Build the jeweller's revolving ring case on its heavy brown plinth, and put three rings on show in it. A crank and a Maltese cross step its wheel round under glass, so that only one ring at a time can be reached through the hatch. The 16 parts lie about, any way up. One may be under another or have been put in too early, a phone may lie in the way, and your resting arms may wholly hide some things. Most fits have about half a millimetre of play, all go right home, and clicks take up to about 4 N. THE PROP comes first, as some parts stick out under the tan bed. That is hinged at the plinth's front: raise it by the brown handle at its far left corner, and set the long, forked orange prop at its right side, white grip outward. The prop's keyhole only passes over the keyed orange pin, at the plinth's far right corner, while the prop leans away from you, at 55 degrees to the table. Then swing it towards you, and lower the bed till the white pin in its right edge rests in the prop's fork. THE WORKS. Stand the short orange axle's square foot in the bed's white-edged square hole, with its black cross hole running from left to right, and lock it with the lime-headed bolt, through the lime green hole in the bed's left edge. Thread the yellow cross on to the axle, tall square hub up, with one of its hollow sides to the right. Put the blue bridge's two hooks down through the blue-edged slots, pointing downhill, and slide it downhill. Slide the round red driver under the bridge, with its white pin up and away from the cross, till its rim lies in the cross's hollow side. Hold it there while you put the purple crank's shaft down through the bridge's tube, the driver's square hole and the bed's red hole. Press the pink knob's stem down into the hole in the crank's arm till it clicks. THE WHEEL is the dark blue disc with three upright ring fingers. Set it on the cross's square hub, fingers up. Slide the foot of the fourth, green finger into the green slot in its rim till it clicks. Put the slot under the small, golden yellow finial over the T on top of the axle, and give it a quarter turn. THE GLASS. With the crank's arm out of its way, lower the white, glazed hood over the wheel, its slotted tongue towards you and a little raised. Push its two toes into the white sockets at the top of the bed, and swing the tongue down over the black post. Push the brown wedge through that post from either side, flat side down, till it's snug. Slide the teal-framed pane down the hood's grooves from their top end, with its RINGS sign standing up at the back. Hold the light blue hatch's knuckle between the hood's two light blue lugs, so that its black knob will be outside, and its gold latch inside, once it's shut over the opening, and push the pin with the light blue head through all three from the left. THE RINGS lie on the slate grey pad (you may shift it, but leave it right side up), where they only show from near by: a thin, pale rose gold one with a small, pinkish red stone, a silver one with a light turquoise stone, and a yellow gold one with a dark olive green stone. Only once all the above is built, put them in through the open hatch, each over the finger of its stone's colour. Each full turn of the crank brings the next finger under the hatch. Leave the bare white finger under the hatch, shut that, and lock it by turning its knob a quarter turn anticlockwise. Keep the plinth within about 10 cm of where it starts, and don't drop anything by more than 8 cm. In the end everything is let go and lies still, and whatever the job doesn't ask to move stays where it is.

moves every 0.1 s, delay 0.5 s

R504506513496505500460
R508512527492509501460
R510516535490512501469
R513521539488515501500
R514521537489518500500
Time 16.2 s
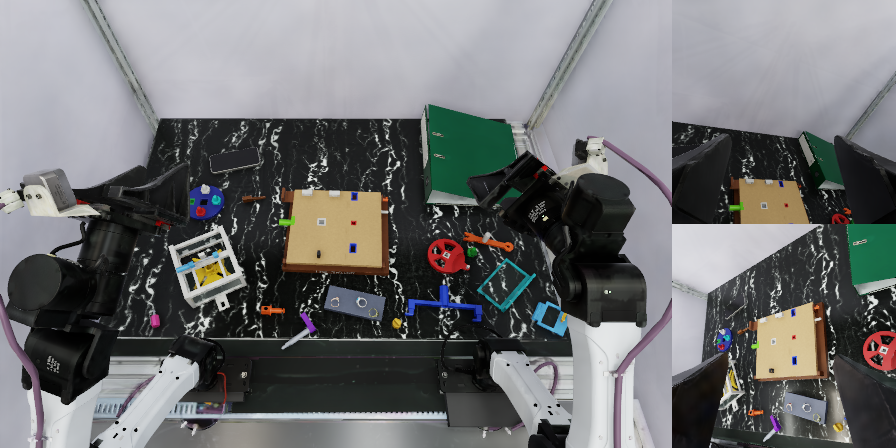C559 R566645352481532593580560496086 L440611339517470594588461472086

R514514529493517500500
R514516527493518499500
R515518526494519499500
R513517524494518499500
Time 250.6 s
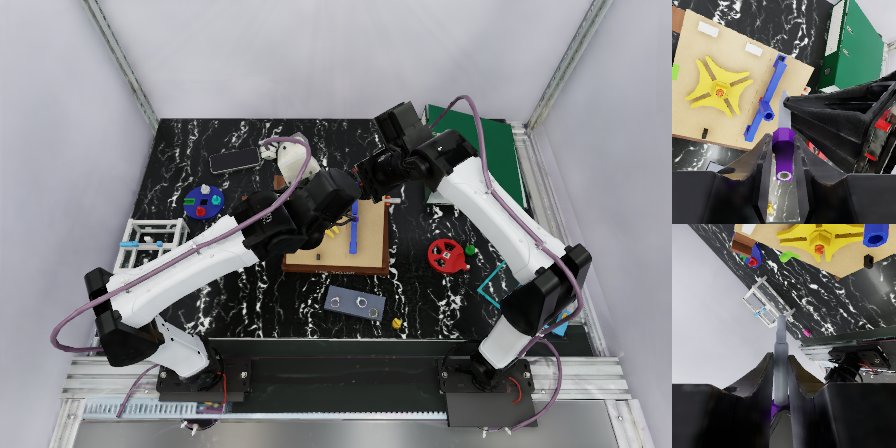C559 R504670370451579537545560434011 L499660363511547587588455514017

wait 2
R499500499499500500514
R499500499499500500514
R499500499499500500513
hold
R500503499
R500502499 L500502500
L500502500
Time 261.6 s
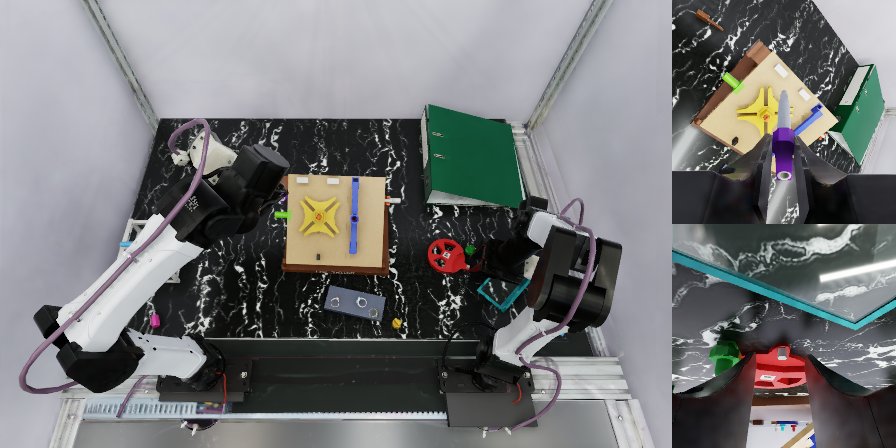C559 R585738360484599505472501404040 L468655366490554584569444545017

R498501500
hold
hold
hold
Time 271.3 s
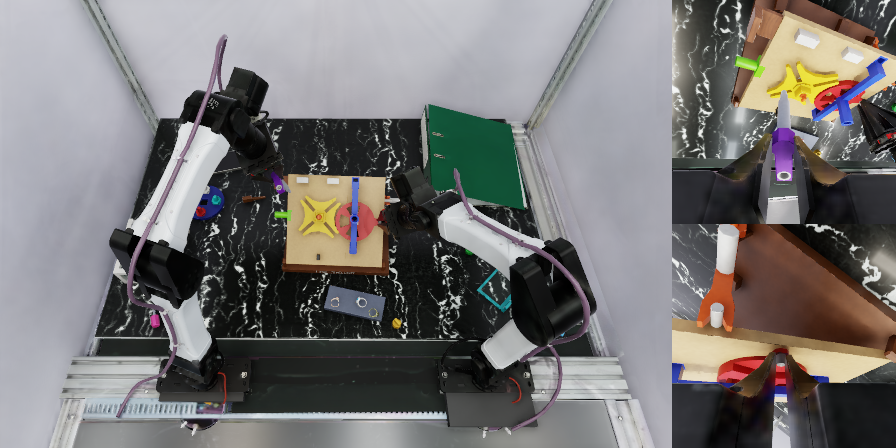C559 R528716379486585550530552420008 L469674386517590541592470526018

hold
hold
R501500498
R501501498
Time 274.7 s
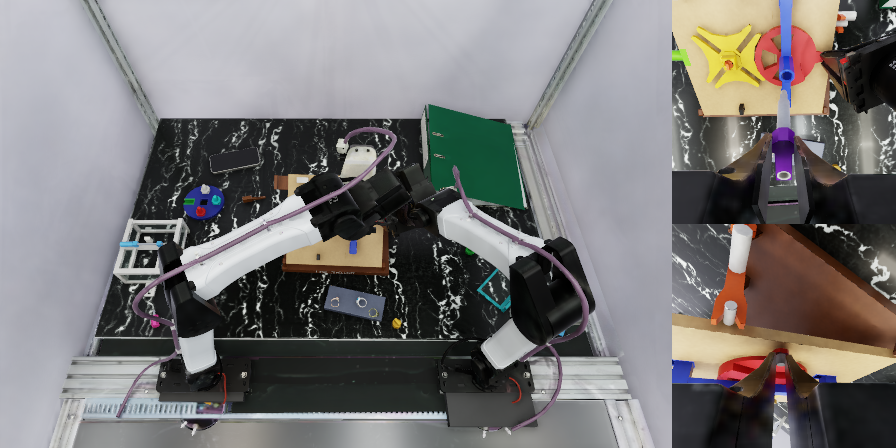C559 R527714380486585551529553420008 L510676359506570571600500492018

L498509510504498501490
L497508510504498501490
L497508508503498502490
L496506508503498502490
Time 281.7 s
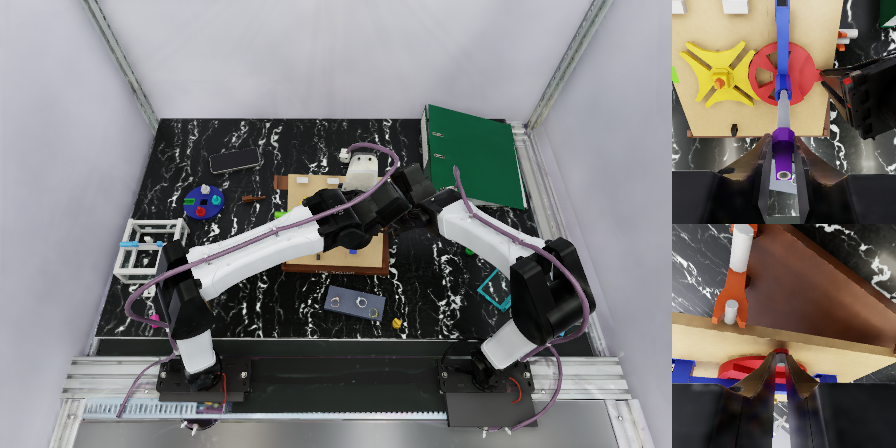C559 R527714380486585551529553420008 L512683364506564577600499493018

L500508500
L499508500
L499508500
L499508500
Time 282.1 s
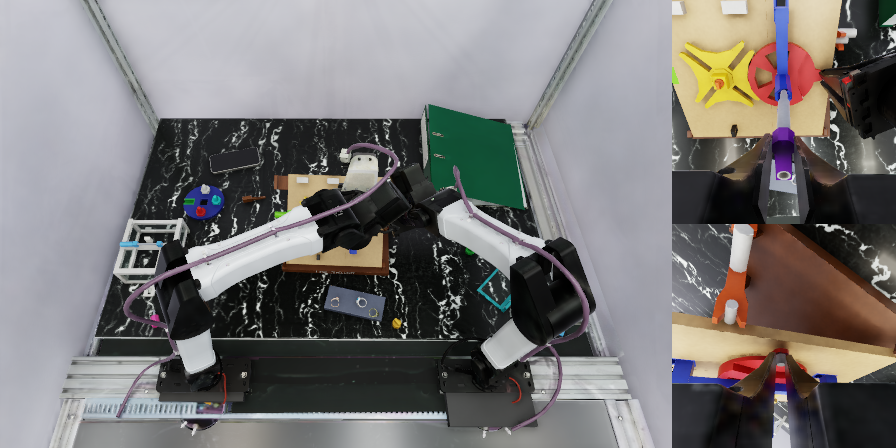C559 R527714380486585551529553420008 L512683364506563577600499492018

L499508500
L499508500
L499508500
L499508500
L499508500
L499509500
L499506497
L499504495
L498501493
L498499490
L498497488
L497495486
L497492484
L497489483
L498490486
L499491491
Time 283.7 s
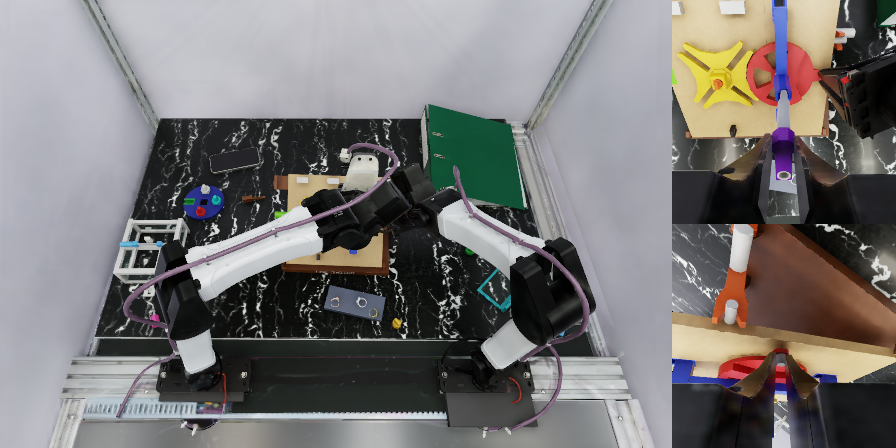C559 R527714380486585551529553420008 L512683364507563577600499492018

L498495495
L498496496
L498498497
L498499498
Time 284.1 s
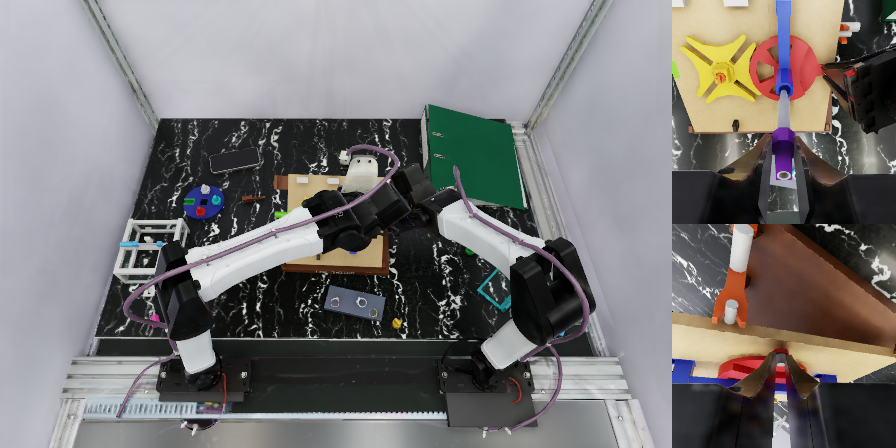C559 R527714380486585551529553420008 L511684363506565576600500493018

L498501499
L497502500
L497502500
L498501499
L498501499
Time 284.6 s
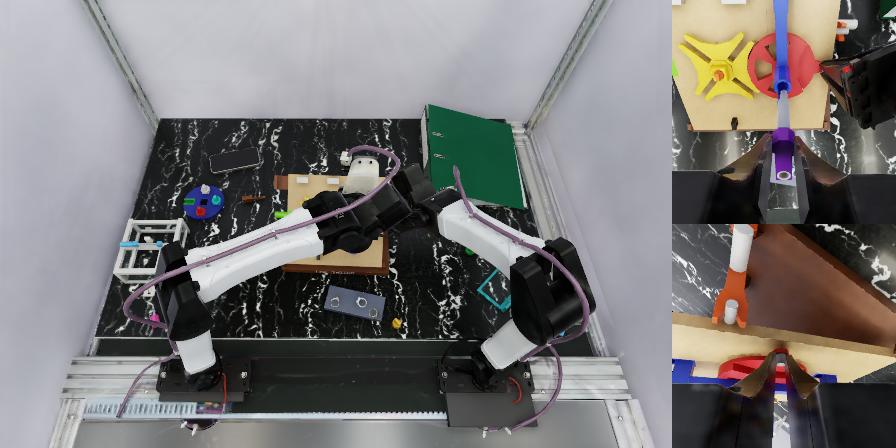C559 R527714380486585551529553420008 L512683362506565576600500492018

L498502498
L498503498
L498502498
L499502498
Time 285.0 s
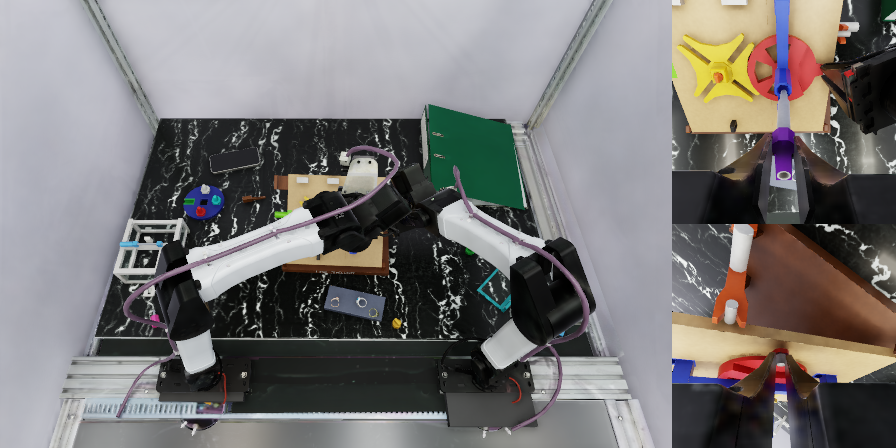C559 R527714380486585551529553420008 L511685363506565576600499493018

L499502498
L499501497
L499500497
L499499496
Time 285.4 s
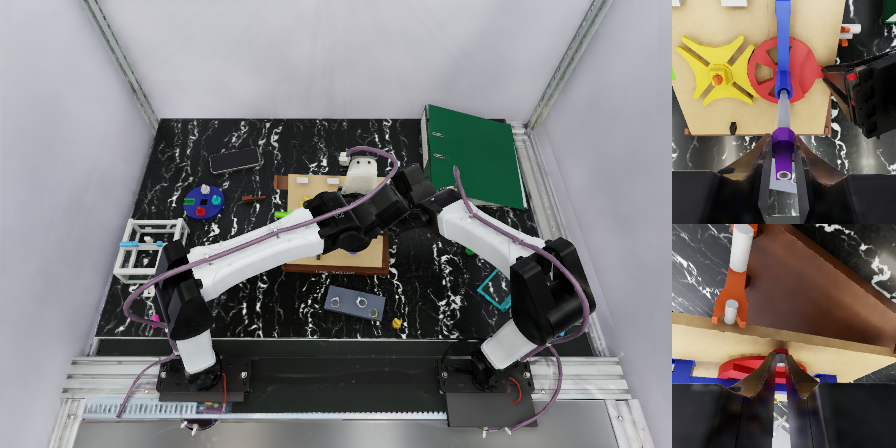C559 R527714380486585551529553420008 L511686364506564576600499493018

L499499496
L499500495
L499500495
L499500495
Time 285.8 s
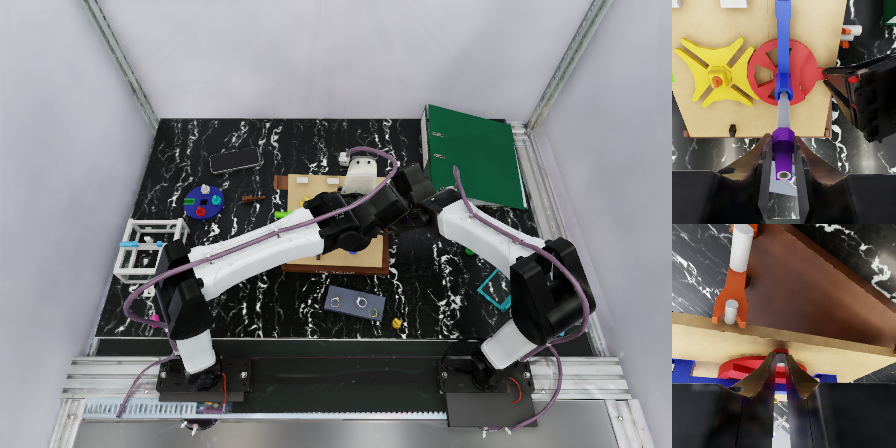C559 R527714380486585551529553420008 L511686365506564577600499493018

L498500496
L498499497
L499499498
L500499498
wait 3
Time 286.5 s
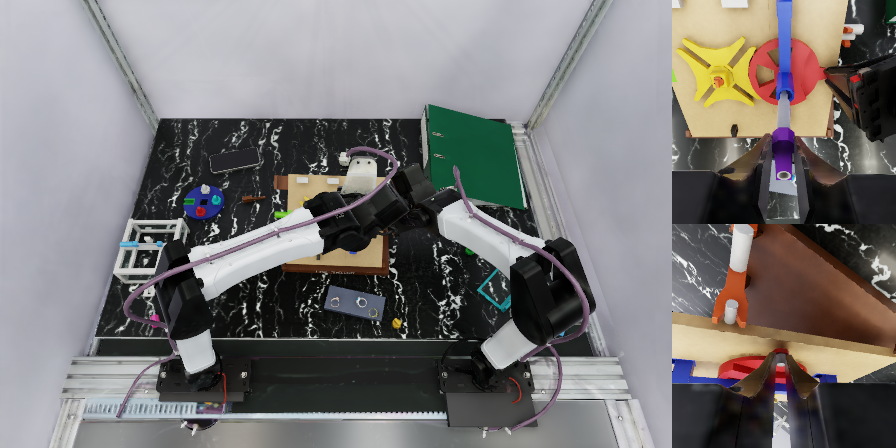C559 R527714380486585551529553420008 L511687365505564576600500493018

hold
hold
hold
hold
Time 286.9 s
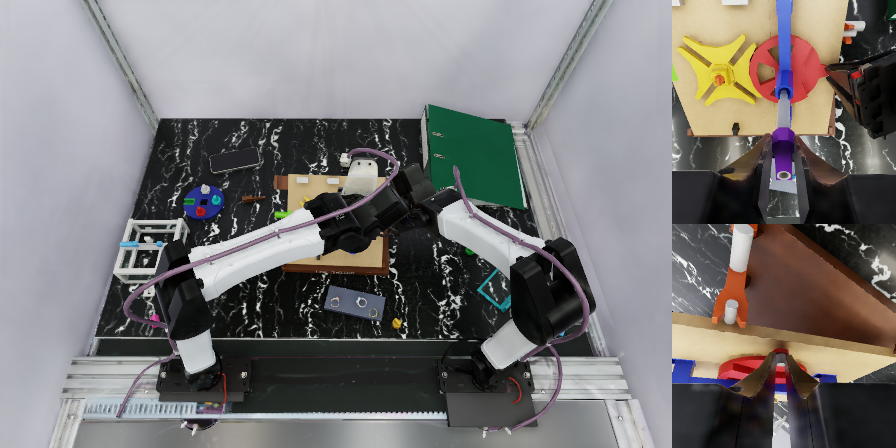C559 R527714380486585551529553420008 L511687364505564576600501493018

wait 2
L500499501
L501499502
L501500502
L502500503
L502501503
L503502504
L503503504
L504503504
L505503504
L505504504
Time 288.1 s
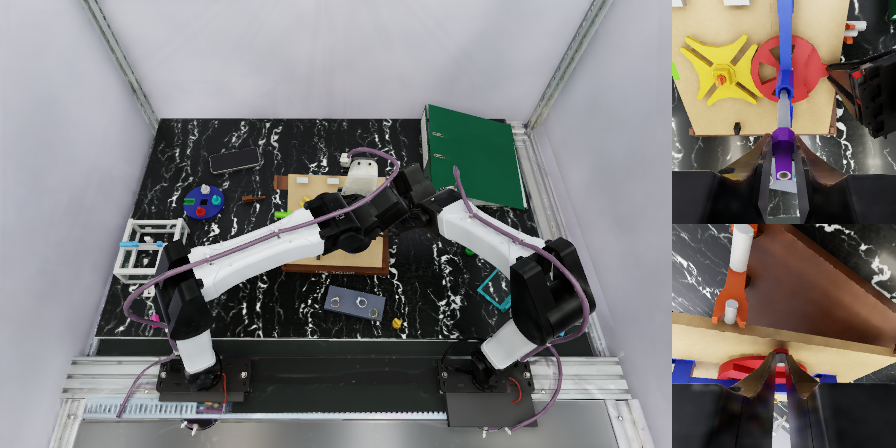C559 R527714380486585551529553420008 L511686364505564576600502492018

L505504505
L504505505
L504505505
L504506506
L505506506
L504507507
L504508507
L504508507
L504509508
L504509508
L503510508
L503511508
L502511508
L502512508
L501512508
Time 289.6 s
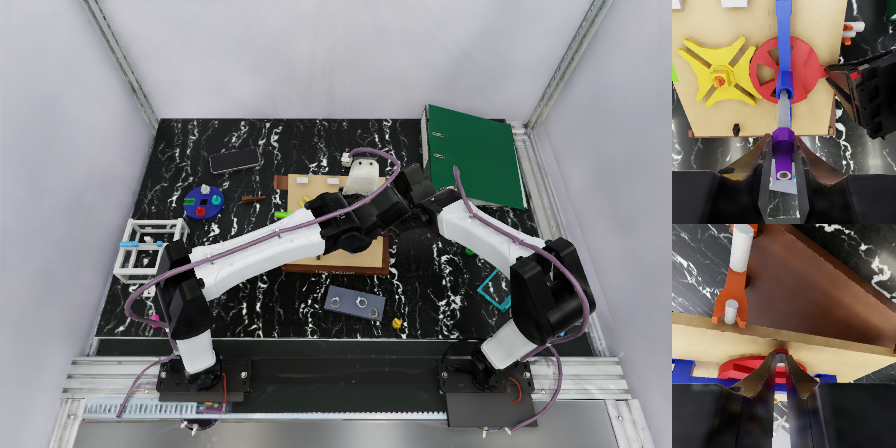C559 R527714380486585551529553420008 L511686364505564577600502492018

L501512507
L501513507
L501513506
L501513506
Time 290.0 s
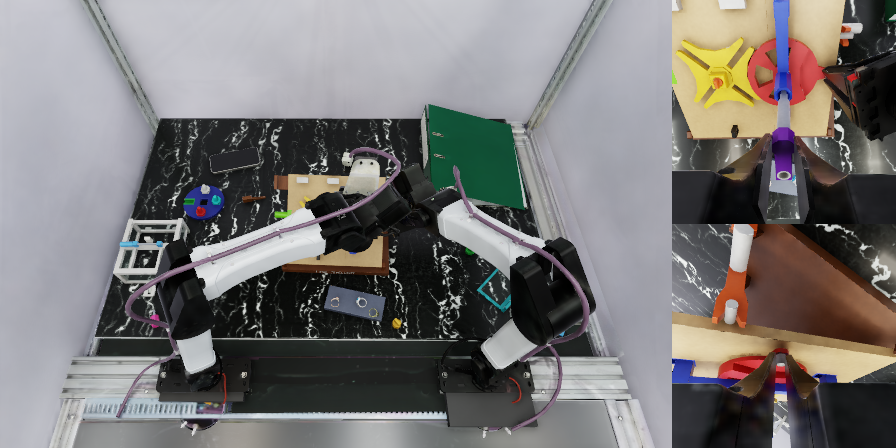C559 R527714380486585551529553420008 L512686365505564577600501492018

L501511505
L502507503
L502502501
hold
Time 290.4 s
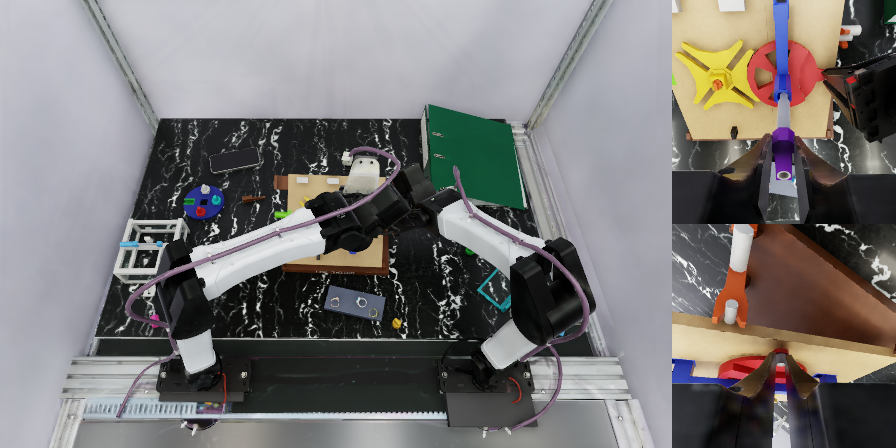C559 R527714380486585551529553420008 L512686365506564577600501492018

hold
hold
hold
hold
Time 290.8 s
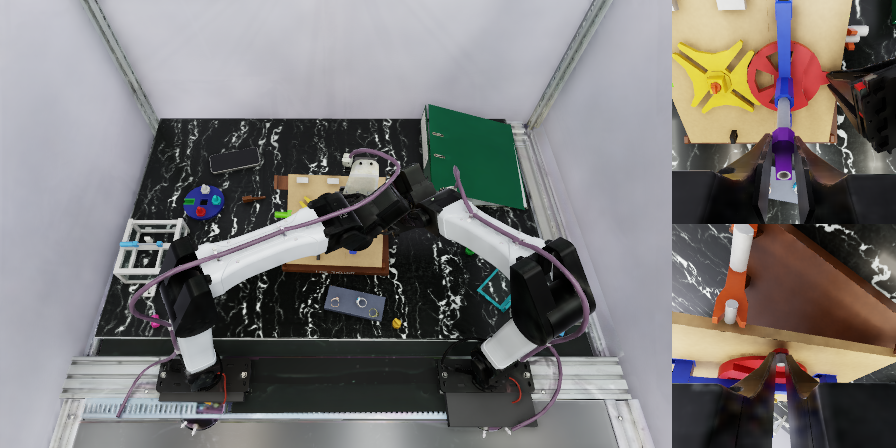C559 R527714380486585551529553420008 L512690367504564577600502493018

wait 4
L499500500
L499502501
L499503502
L500504503
L500504503
L501504503
L501505503
L501505503
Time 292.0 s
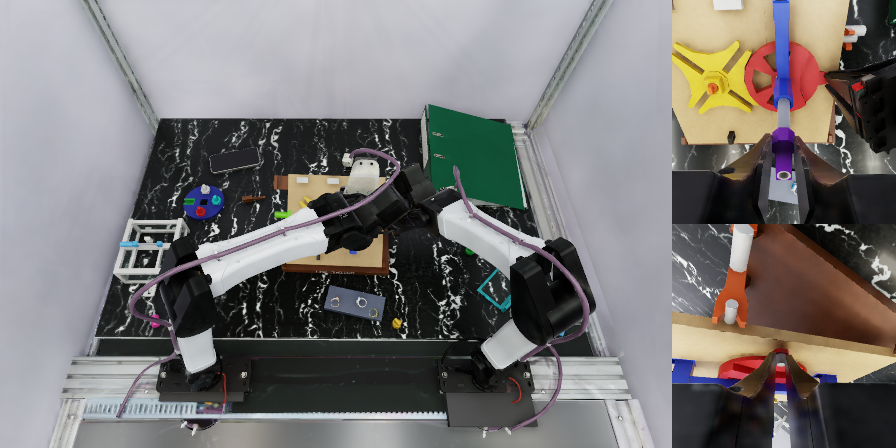C559 R527714380486585551529553420008 L512690367505564577600501493018

L501505504
L501505504
L501504503
L502503502
